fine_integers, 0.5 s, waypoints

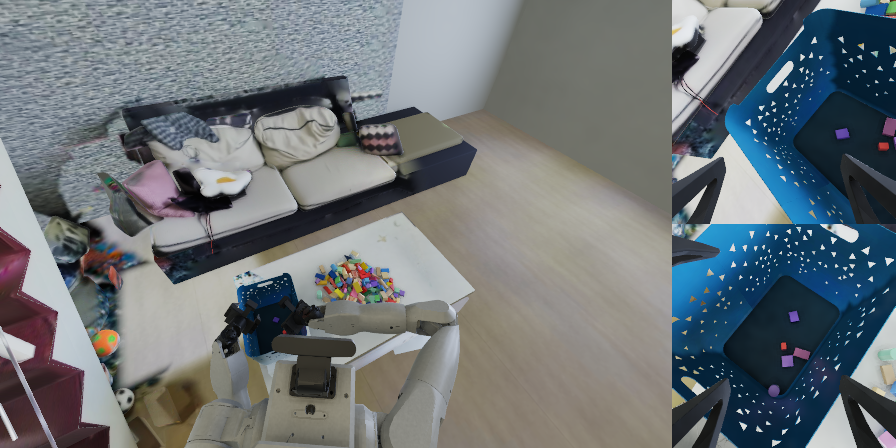R 420 149 291, 29 54 -79, 87 -49 -2, 87. L 434 331 305, 80 -3 -60, -34 -85 -41, 89. Camera -51 -48 1429, 66 3 -75, 6 -100 2
42029,14864,29061,-23280,-13496,-7788,8688,43353,33115,30509,-25144,7452,-12771,8897

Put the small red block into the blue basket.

44362,8864,31683,-23416,-13436,-7906,8890,43351,33118,30509,-25143,7440,-12763,8885
